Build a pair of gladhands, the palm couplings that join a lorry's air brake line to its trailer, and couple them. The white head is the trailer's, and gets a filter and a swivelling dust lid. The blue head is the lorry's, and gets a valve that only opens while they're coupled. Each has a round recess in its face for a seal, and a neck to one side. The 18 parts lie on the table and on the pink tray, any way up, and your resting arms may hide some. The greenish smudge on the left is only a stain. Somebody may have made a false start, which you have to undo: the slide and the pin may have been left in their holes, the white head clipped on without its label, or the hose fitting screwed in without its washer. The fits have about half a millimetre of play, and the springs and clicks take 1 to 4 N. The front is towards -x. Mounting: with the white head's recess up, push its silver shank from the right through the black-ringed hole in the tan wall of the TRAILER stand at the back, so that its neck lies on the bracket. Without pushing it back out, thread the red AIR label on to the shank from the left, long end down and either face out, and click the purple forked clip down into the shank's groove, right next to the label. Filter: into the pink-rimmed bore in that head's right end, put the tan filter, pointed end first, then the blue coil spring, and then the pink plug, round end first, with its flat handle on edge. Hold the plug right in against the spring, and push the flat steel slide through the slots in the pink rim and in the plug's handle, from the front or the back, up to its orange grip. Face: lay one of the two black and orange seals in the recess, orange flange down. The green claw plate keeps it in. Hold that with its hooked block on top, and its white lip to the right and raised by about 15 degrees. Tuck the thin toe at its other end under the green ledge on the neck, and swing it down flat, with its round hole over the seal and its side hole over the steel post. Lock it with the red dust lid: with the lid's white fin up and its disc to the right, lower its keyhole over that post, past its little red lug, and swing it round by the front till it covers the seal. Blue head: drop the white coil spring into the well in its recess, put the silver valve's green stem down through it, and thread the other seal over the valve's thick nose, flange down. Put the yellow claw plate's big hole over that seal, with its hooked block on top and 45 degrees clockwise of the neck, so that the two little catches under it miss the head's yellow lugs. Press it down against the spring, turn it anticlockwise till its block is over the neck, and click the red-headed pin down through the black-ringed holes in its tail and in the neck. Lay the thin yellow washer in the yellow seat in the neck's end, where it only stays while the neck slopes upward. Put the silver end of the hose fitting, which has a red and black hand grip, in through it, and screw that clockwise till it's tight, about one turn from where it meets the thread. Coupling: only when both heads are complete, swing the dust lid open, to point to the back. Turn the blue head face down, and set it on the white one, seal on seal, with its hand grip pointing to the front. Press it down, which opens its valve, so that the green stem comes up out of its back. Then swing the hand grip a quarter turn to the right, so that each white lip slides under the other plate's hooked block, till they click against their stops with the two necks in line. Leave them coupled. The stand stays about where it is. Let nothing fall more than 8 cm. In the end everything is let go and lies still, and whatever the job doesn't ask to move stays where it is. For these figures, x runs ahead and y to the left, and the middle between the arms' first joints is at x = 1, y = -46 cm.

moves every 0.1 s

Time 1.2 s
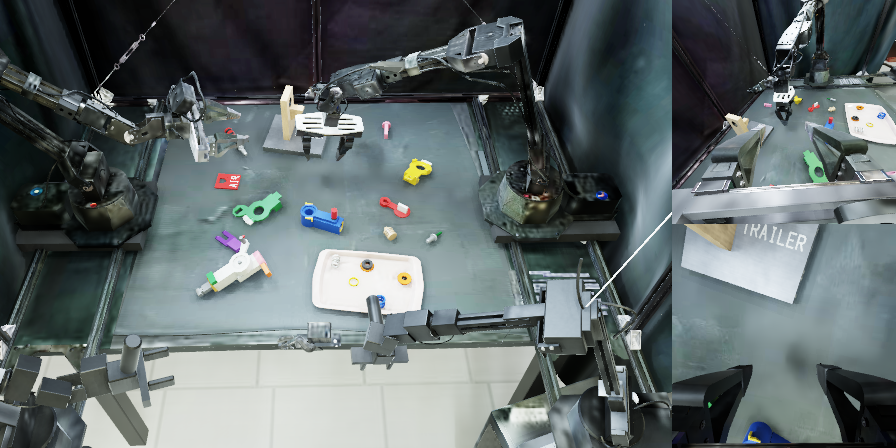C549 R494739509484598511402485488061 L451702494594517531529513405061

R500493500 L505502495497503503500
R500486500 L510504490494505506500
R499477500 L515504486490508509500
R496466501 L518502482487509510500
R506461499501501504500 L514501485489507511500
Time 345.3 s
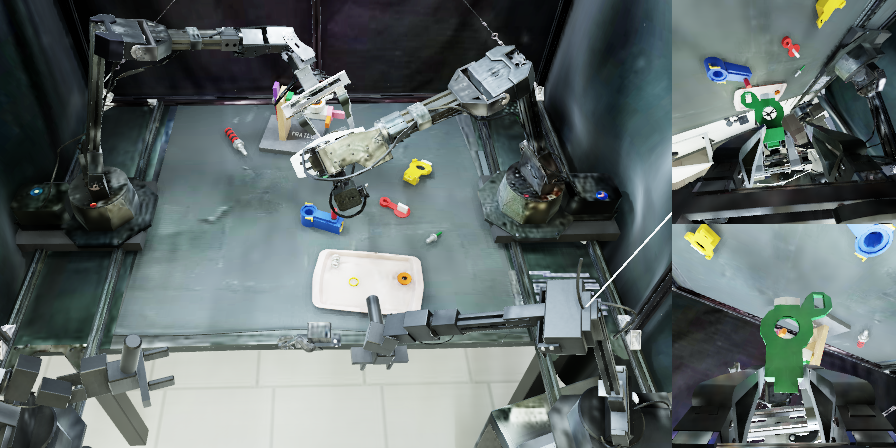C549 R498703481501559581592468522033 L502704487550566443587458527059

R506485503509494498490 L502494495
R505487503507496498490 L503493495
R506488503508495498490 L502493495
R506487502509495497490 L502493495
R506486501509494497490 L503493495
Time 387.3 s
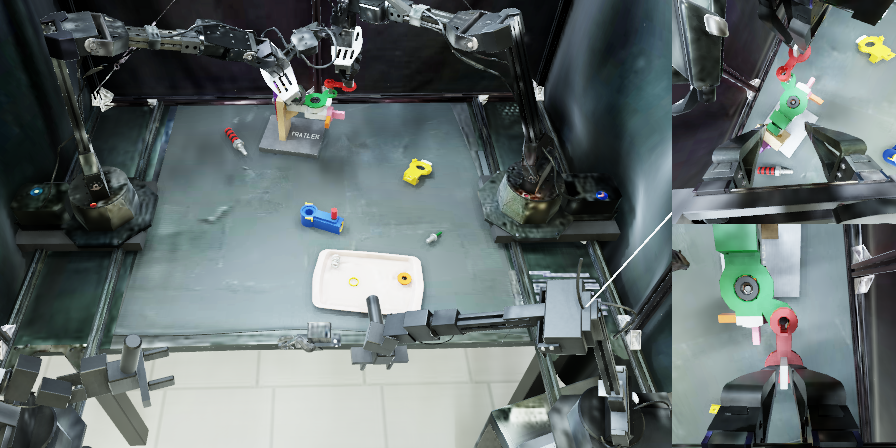C549 R509714546499600502480501402006 L478712537542580543544523414059

R502504499
R501502500
R501502500
R501503500
hold
R500502500
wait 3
R500502501
R500503500
R500505500
R500505500
R500505500
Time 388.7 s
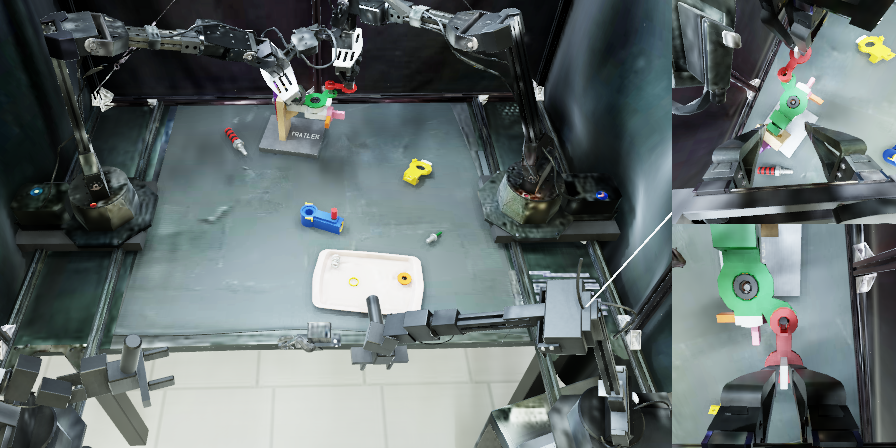C549 R509715546499600502480501402006 L478712537542580543544523414059

R501506500
R501506499
R500506500
R500505500
R500505500
R500505500
R500505499
R500505499
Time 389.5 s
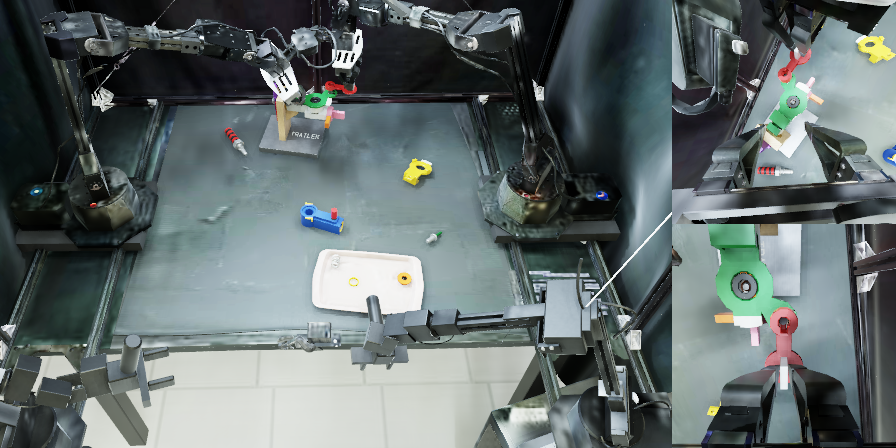C549 R510716546499600502480502402006 L478712537542580543544523414059

R500504499
R500503500
R500503499
R500503499
R500503499
R500503500
R500503500
R500503499
R500503499
R499503499
R500502500
R500503499
R500502500
R500503500
R501503500
R501503500
R501503500
R501502500
hold
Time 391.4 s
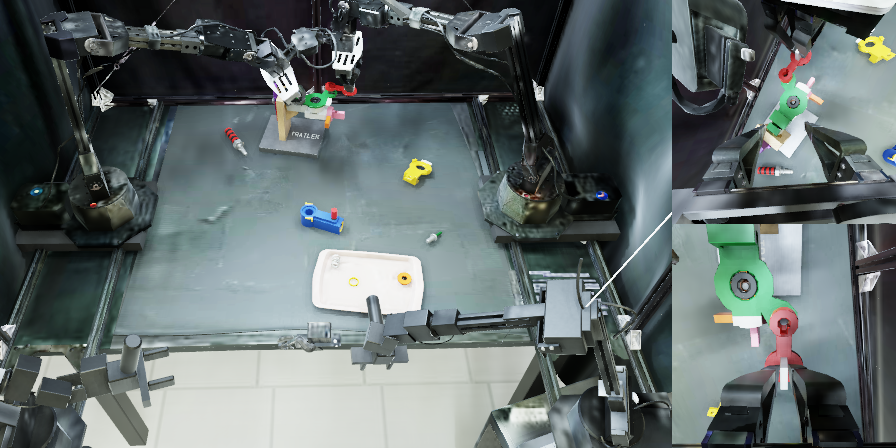C549 R510717546500600501480501402006 L478712537542580543544523414059

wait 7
R500501500500499499495
R500501500
R499502501499499498495
R499502501
R499501501
R498501501500499499495
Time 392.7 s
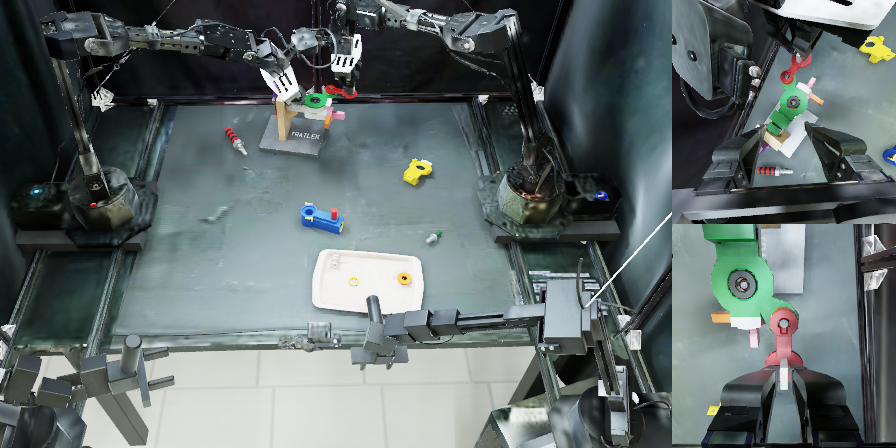C549 R510719546502600500481500402006 L478712537542580543544523414059

hold
R499499502
R500498502
R499498502
R499498501
R499498501
R499498502
R499497502
R499497502
R499497502
R499498501
R499497502
R499497501
R499497502
R499497502
R499497502
R499497502
R499497501
R499498502
R499498501
R499498501500500499495 L502494496500496496500
R499499501500500498495 L503488492501493492500
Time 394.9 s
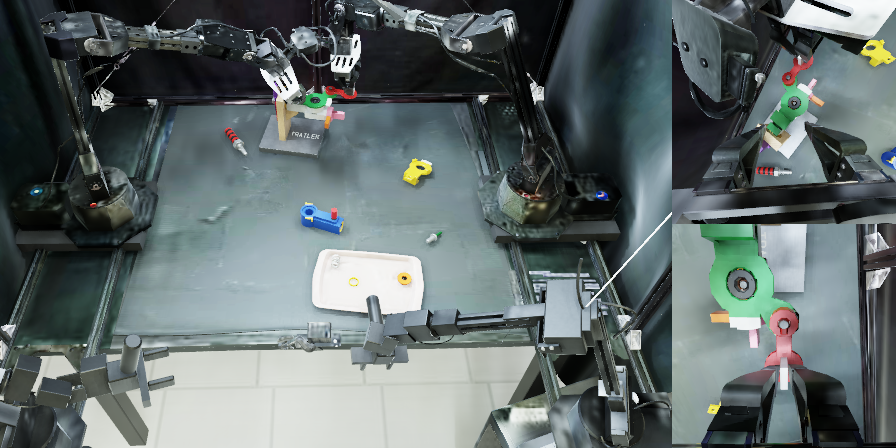C549 R510719546504600499481499402006 L478711537542579545548522415059

R499500500500500497495 L505490487502490487500
R499500500500501497495 L504497484503488485500
L504508485504488487500
L503514486504490488500
L503523487504492490500
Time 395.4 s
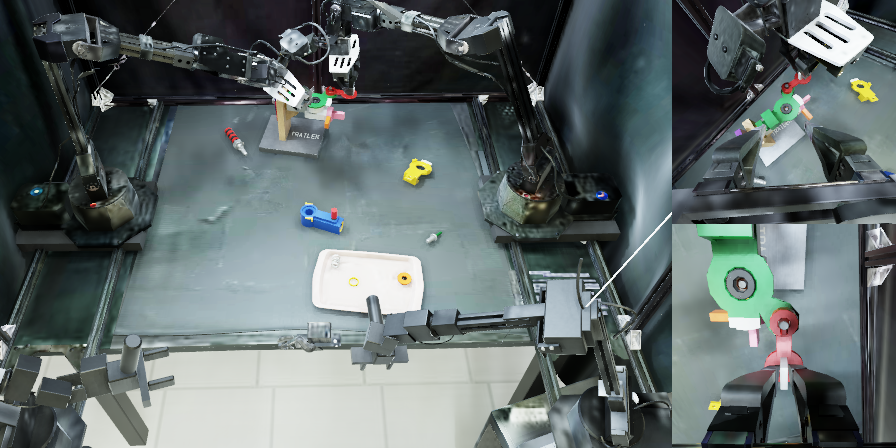C549 R510720546507600498481500402006 L481710532549566557570510429059

L502529488504492491500
L502536490504493494500
L501538490503495496500
L499531494503497498500
L497527496503497499500
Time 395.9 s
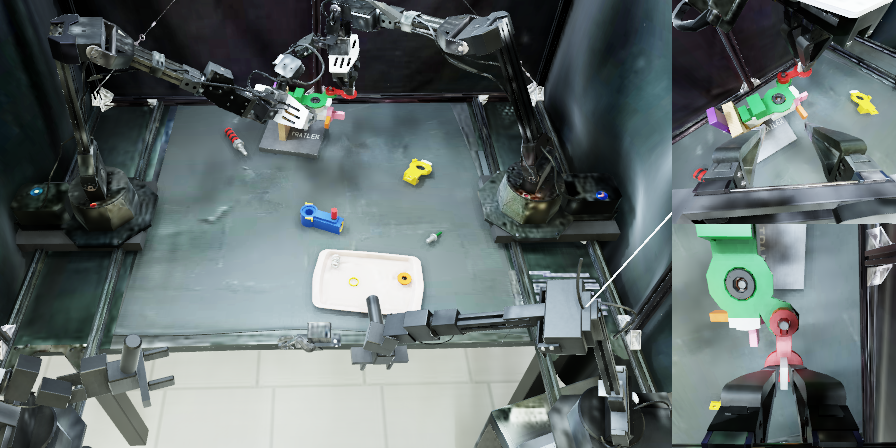C549 R510720546507600499480500402006 L482721528551557564578501437059

L497525497503497500500
L497524497502498501500
L497521497502498501500
L497518498
L496518498501499501500
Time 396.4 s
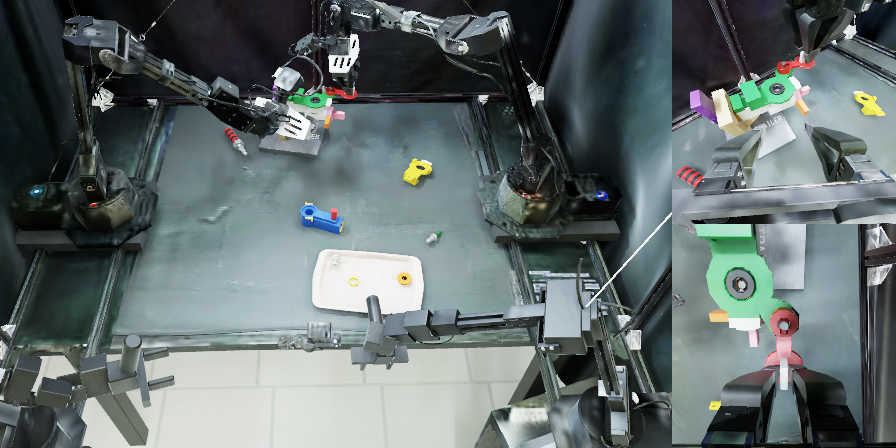C549 R510720546507600499480500402006 L483726527551554567580499440059

L496517498501498501500
L496517498
L496516498502498501500
L496513498
L495511499
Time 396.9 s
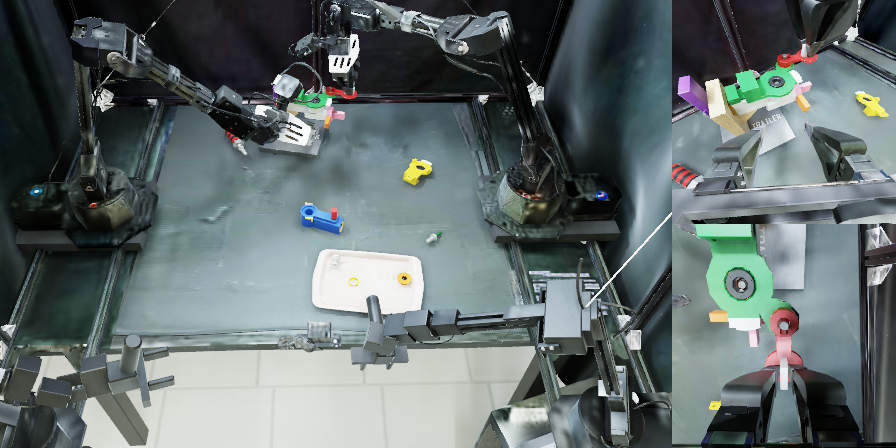C549 R510720546507600499480500402006 L483730526551552569582497442059

L496508499
L495508500
L496508500
L496508500
L495508500
L495507500
L495507500
L495507500
L495507500
L495507500
L496507499
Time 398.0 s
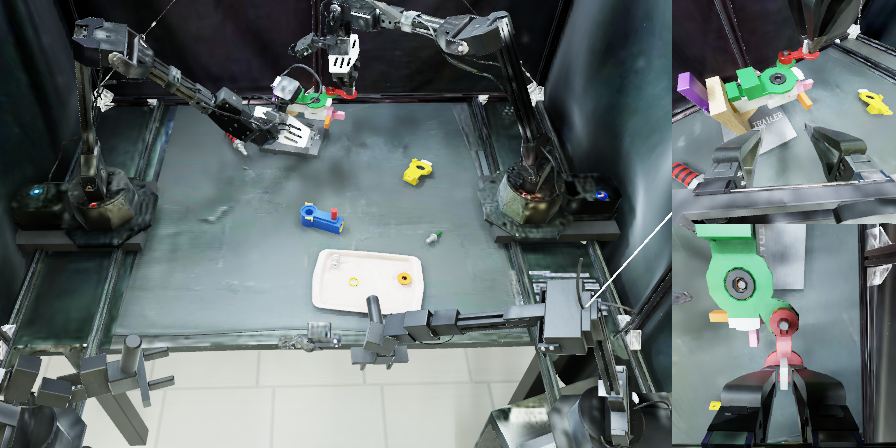C549 R510720546507600499480500402006 L482731526550553569582498442059

L498504499
L499502500
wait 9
R499500497500506499495
R498500495500512499495
R498501493500516499495
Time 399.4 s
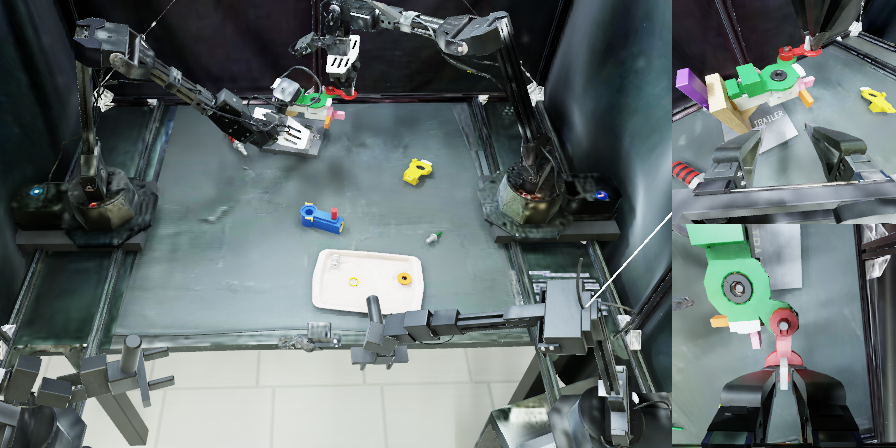C549 R509719545508600498470500404006 L482732526549553569582499442059

R498501493500516500495
R497501493500516500495
R497500493500516500495
R497501492499516500495
R497501492499516500495
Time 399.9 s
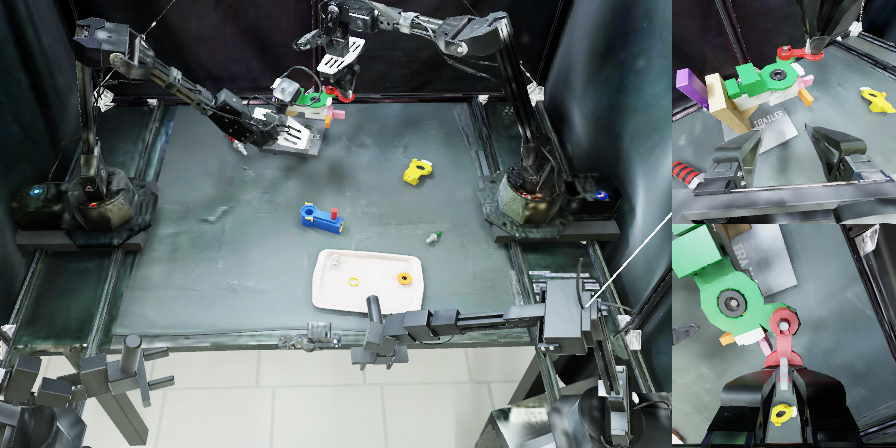C549 R508719543507600497448500415006 L481732526549553569582499442059

R497501492499515500495
R497501492500516500495
R496500493500516500495
R496500493500516500495
R495500493499515500495
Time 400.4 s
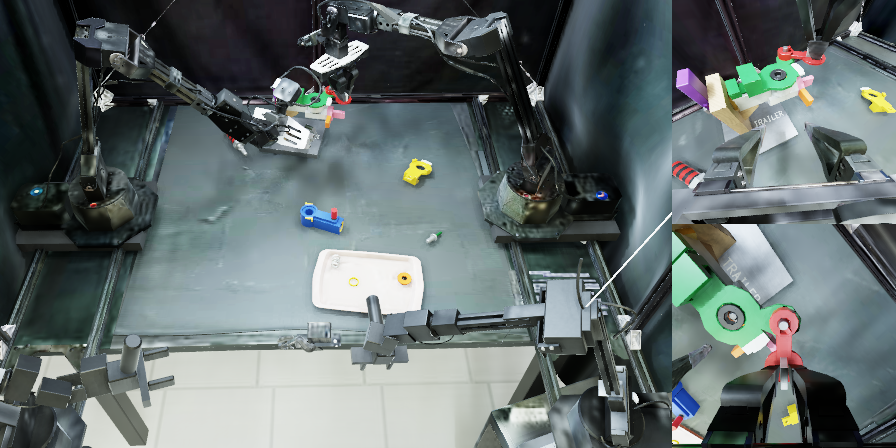C549 R506719540505600494425500433006 L481732526549553569582499442059

R495500493499515500495
R495501494500516500495
R494501495500516500495
R494501495500516500495
R494500496499516500495
